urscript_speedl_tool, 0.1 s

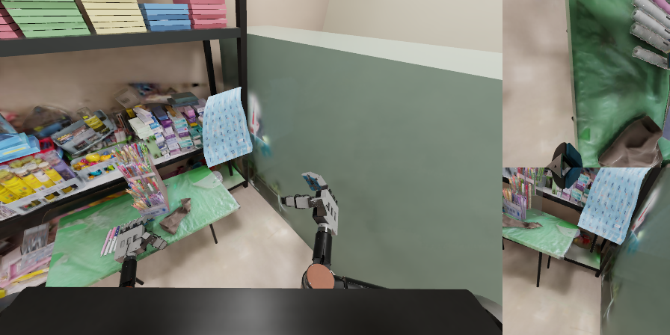R 169 536 404, -72 57 40, -67 -40 -63, 140, tips -102 -33 150, -162 -198 129, -134 -218 125, -104 -235 124. L -454 824 357, 16 98 7, -83 9 55, 140, tips -105 38 147, -156 202 128, -124 217 129, -93 231 129. Base. Camera 856, 0 69 73, 100 -1 0

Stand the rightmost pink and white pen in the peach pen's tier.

speedl(in_tool([0.000, 0.000, 0.000, 0.00, 0.00, 0.00]), a=5) # right
rq_move(1) # right
set_thumb([0.000, 0.000, 0.000]) # right
set_index([0.000, 0.000, 0.000]) # right
set_middle([0.000, 0.000, 0.000]) # right
set_ring([0.000, 0.000, 0.000]) # right
speedl(in_tool([0.001, 0.000, 0.008, 0.00, 0.00, 0.00]), a=5) # left
rq_move(5) # left
set_thumb([0.000, 0.000, 0.000]) # left
set_index([0.000, 0.000, 0.000]) # left
set_middle([0.000, 0.000, 0.000]) # left
set_ring([0.000, 0.000, 0.000]) # left
set_base([0.000, 0.000, 0.00])
